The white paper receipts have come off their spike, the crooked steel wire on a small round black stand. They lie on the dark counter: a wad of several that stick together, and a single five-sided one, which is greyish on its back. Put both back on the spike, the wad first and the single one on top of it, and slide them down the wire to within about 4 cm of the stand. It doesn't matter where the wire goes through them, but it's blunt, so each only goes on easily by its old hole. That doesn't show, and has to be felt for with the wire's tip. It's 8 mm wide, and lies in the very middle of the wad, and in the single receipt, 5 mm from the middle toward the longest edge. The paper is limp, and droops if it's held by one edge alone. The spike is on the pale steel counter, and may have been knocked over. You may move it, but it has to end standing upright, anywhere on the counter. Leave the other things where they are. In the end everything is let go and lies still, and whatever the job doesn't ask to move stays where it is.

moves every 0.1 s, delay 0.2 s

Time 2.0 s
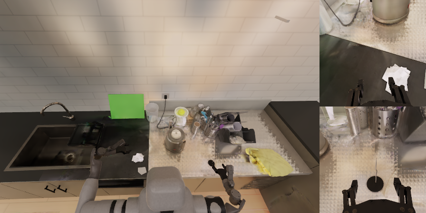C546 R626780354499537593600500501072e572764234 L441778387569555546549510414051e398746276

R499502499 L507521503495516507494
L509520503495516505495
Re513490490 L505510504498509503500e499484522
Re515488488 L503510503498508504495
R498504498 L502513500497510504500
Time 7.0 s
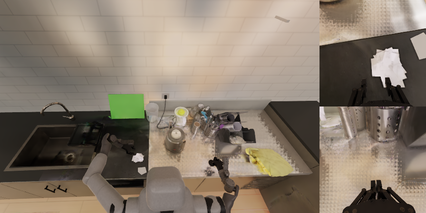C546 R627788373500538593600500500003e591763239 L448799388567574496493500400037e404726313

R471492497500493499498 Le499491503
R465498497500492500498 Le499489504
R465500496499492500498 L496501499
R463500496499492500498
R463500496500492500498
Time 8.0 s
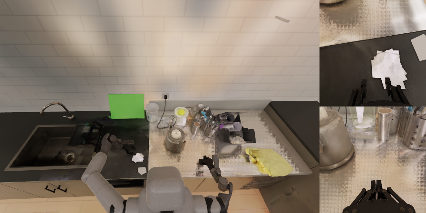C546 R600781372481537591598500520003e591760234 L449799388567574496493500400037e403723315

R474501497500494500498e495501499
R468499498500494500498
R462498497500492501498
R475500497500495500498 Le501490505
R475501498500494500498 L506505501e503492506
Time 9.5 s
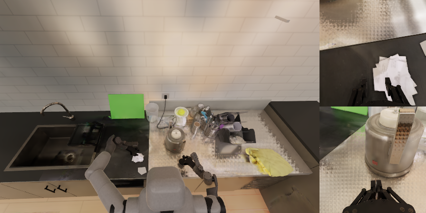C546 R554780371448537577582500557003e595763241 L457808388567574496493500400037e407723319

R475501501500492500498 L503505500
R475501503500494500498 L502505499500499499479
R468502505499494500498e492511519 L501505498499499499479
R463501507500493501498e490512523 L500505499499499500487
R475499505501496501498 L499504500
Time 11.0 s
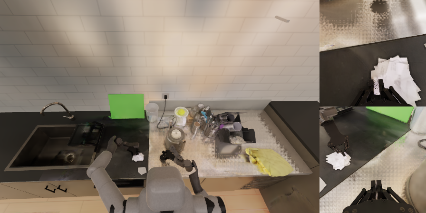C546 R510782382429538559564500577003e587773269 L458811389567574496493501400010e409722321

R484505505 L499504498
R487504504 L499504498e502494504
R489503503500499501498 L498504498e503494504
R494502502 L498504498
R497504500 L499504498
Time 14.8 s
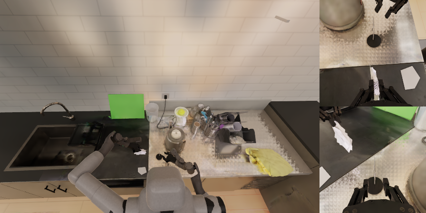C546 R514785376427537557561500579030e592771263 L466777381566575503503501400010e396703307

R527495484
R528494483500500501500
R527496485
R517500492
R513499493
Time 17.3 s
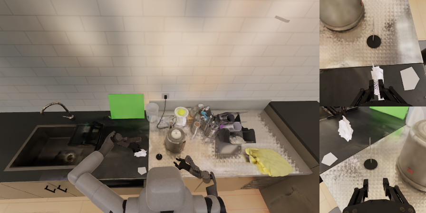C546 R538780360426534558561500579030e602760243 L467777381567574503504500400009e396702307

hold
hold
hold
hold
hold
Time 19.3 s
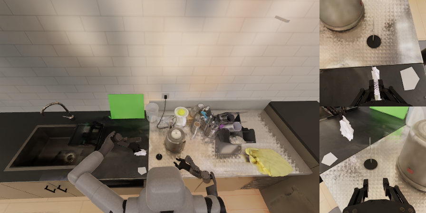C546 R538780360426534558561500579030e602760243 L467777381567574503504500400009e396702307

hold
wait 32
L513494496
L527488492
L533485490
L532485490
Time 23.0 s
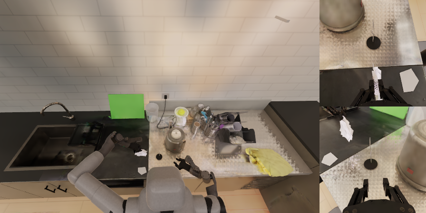C546 R538780360426534558561500579030e602760243 L470775380567575503505500400009e396702307

L533485490
L533484490
L533485491
L534485493e505503509
L531487494e506504510
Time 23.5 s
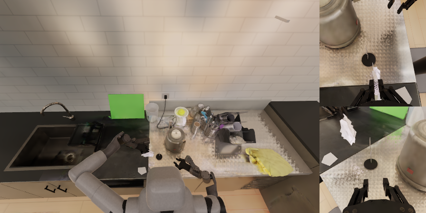C546 R538780360426534558561500579030e602760243 L486768375567574503505500400009e397700309

L530491500
L530493505
L529496511
L527498516
L519501519
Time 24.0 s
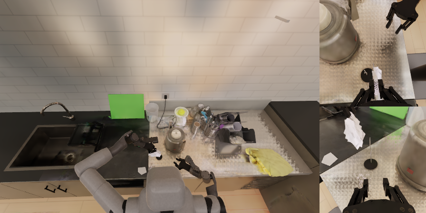C546 R538780360426534558561500579030e602760243 L501763374567574503504500400009e402700316

L511502520
L504504521
L502505520e511509511
L500504513e506508507
L501505509
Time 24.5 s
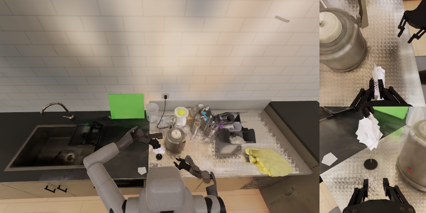C546 R538780360426534558561500579030e602760243 L508763383567574503504500400009e410700324

L500506510
L500507509
L500505505
L500505504
L500506504
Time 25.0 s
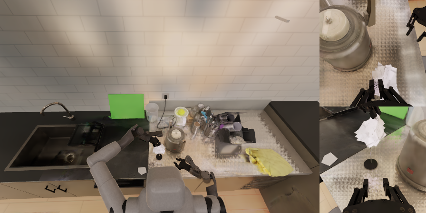C546 R538780360426534558561500579030e602760243 L508766389567574503504500400009e413703327

L500507505
L500507505
L500507505
L500505502
L500502500
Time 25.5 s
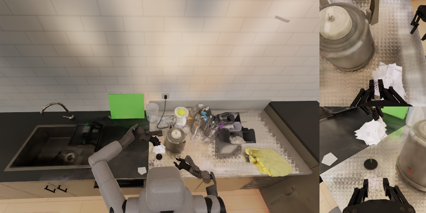C546 R538780360426534558561500579030e602760243 L508768391567574503504500400008e414704328

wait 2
L502502499
L505503497
L505503496
L504503495
L502502495
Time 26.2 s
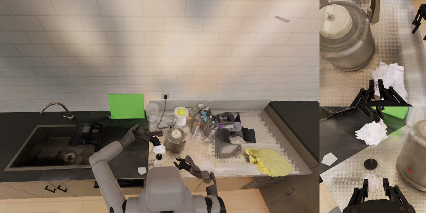C546 R538780360426534558561500579030e602760243 L509769391567574503504500400008e415704328

L501502495
L500503496
L500503496
L500505498
L500507500
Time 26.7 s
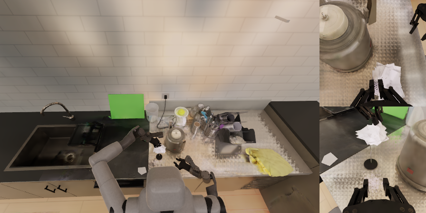C546 R538780360426534558561500579030e602760243 L510770389567574503504500400008e414705328

L500507501
L500507501
L500508502
L500507502
L500504501
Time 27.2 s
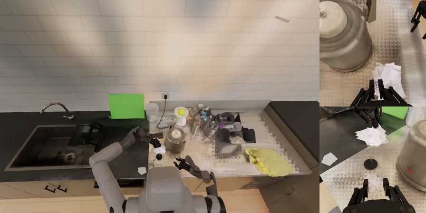C546 R538780360426534558561500579030e602760243 L509773389567574503504500400008e414706328

hold
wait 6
L500500498
L500500496
L500502496
L500504498
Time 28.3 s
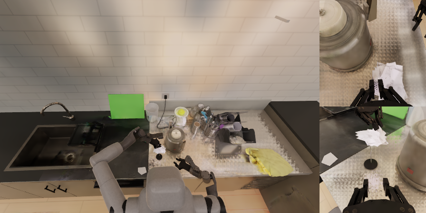C546 R538780360426534558561500579030e602760243 L510774389567574503504500400008e415706328

L499503499
hold
hold
hold
L500489500
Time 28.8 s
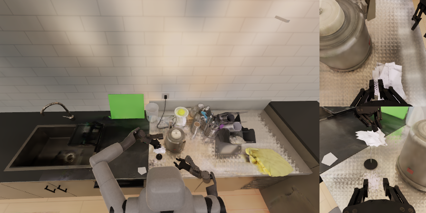C546 R538780360426534558561500579030e602760243 L510775389567574503504500400008e414706328

L500478501
L501473498
L502474493
L502482485
L503488482
L502497482
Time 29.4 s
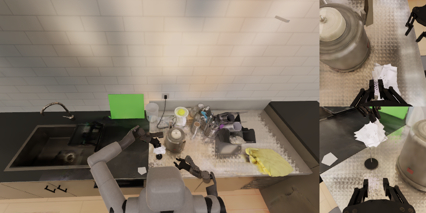C546 R538780360426534558561500579030e602760243 L510767386566575502504500400008e413703326

L502501483e491508491
L501502495e497508497
L501502508
L500501516
L500502515
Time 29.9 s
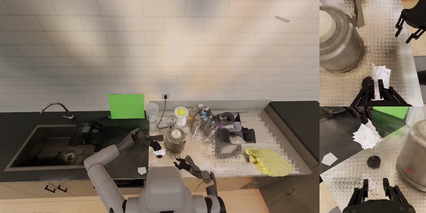C546 R538780360426534558561500579030e602760243 L510766380567575502504500400008e409704323

L500502509
L500504506
L500504506
L500505507
L500505506
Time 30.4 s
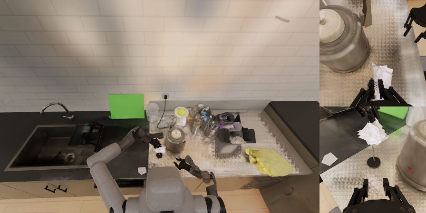C546 R538780360426534558561500579030e602760243 L510767386567574503504500400008e412705326

L500505505
L500505505
L500505504
L500503502
hold
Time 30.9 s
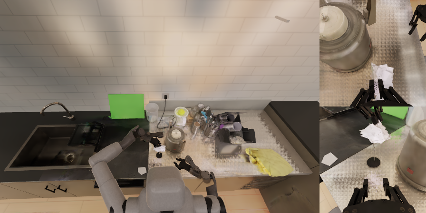C546 R538780360426534558561500579030e602761244 L510770389567574503504500400008e414706327

hold
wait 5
R491509508501500502500
R482518515502500503500
R477522518502500504500
R485512511502500503500
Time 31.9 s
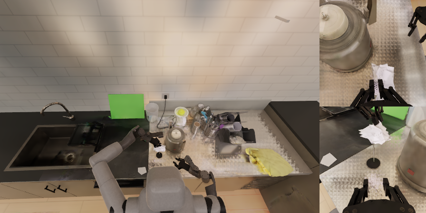C546 R536782362425533558561500579030e601762245 L510770389567574503504500400008e414706328

R485513512502500502500
R480518517502500503500
R476521519502500504500
R486512512
R485512512501500503500
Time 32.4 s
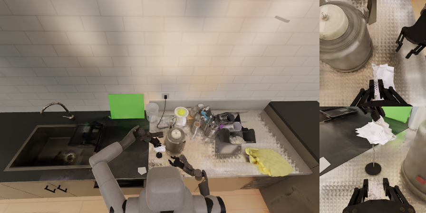C546 R527791370424527559561500579030e595768253 L510770389567574503504500400008e414706328

R479516517502500503500
R476519518502500503500
R475515519
R476513518
R481506513
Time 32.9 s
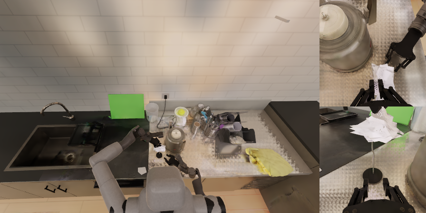C546 R518799378423521560561500579030e588772261 L510770389567574503504500400008e414706328

R484504511
R485504510
R486502509
R489502508
R493501505
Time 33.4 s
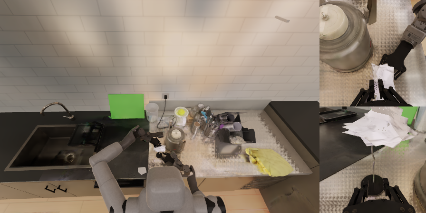C546 R509803385423521560561500579030e583774269 L510770389567574503504500400008e414706328

R494500504500500500494
R494500504500500500494
R493500505e503500508
R493501504e504499508
R494501503
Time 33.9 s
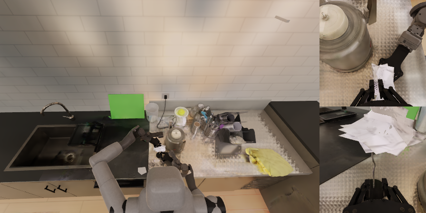C546 R506804387423521560562500579025e581775272 L510770389567574503504500400008e414706328

R495501503
R497500503500500500476
R497500501500500501476
R498500501500500500488
hold
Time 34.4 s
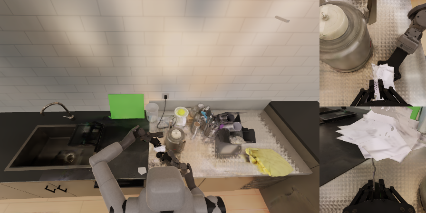C546 R505804389423521560561500579008e582775274 L510770389567574503504500400008e414706328

hold
hold
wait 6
L500493498
L501486496
L502484491
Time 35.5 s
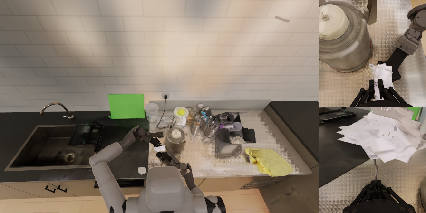C546 R504804389423521560561500579003e581775274 L510770389567575503504500400008e414706327

L503486487
L504491486
L505495488
L504497490
L503501493
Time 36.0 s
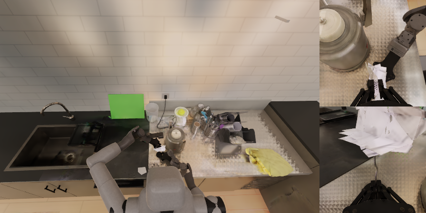C546 R504804389423521560561500579003e581775274 L509766385566575503505500400008e412704326

L503504496
L502506497
L502506497
L502504498
L501501498
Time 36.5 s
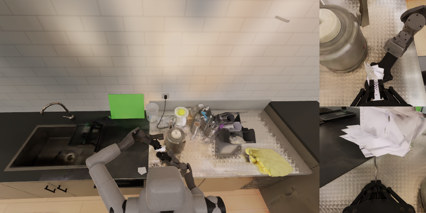C546 R504804389423521560561500579003e581775274 L510768383566575503504500400008e411705325

L501500498
L501499499
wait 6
L501493501
L501486503
L501483502
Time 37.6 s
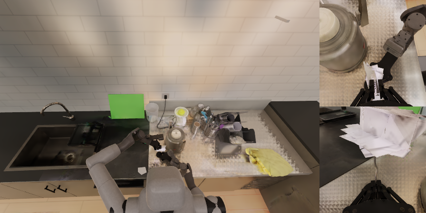C546 R504804389423521560561500579003e581775274 L510768383567575503504500400008e411705325

L500483500
L500484498
L500484498
L499492500
L498497502
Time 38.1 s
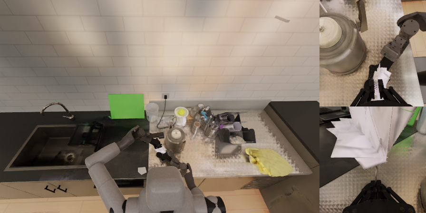C546 R504804389423521560561500579003e581775274 L511760382567574502503500400008e411702325

L497500503
L498500503
L498500503
L498500503
L498500502
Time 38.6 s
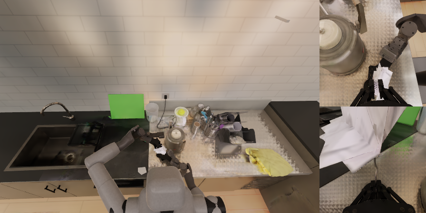C546 R504804389423521560561500579003e581775274 L511759382567574502503500400008e410702324

L499500502
L499500501
hold
hold
hold
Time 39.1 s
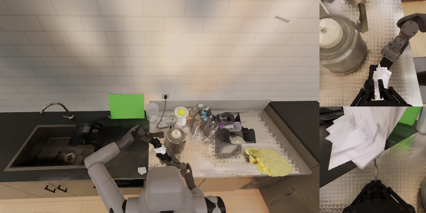C546 R504804389423521560561500579003e581775274 L511759382567574502504500400008e410702324

hold
hold
hold
hold
hold
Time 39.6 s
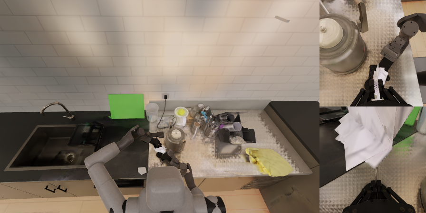C546 R504804389423521560561500579003e581775274 L510759382567574503504500400008e410702324

hold
hold
hold
hold
hold
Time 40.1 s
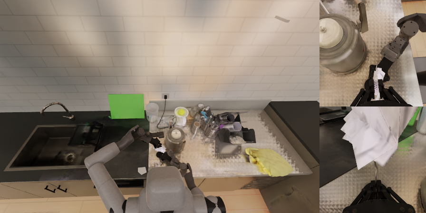C546 R504804389423521560561500579003e581775274 L510759382567574503504500400008e410702324

hold
hold
hold
hold
hold
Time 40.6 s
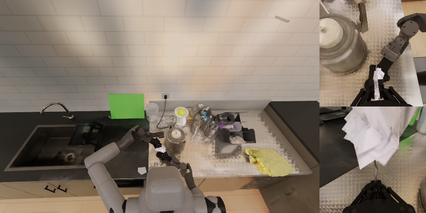C546 R504804389423521560561500579003e581775274 L510759382567574503504500400008e410702324

hold
hold
hold
hold
hold
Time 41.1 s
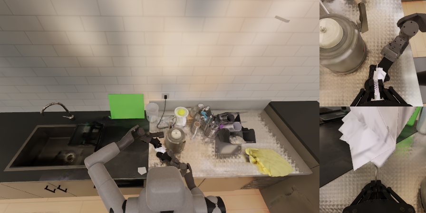C546 R504804389423521560561500579003e581775274 L510759382567574503504500400008e410702324

hold
hold
hold
hold
hold
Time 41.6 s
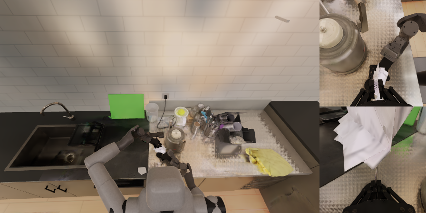C546 R504804389423521560561500579003e581775274 L510759382567574503504500400008e410702324

hold
hold
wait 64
L501510500
L502520500
L502523500
